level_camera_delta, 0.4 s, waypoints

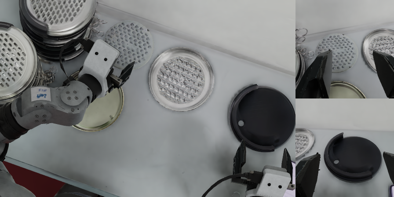R 233 888 52, 17 31 94, 98 4 -19, 80. L -57 868 237, 48 56 67, 83 -4 -56, 52. Camera 991, 0 98 17, 100 0 0

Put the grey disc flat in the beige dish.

L503544542492456508487
